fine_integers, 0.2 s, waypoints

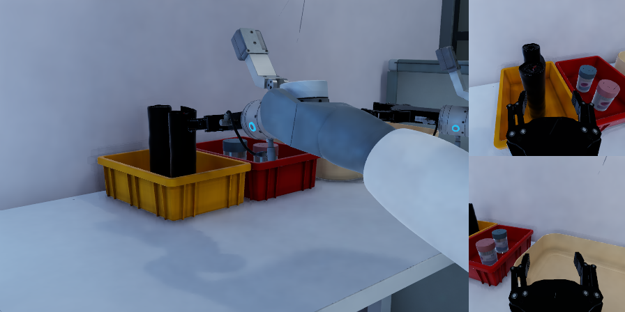R 555 -171 145, 95 31 3, 31 -95 6, 72. L 585 223 150, 96 -19 -19, -20 -98 -5, 72. Camera -151 797 290, 75 -63 -20, -64 -77 0
55528,-17143,14455,-20276,-3920,-21153,7240,58460,22295,15001,23315,-2824,19406,7240

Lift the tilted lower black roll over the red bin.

55528,-17143,14455,-20276,-3920,-21153,7240,58356,23365,15181,23586,-2348,19197,7240
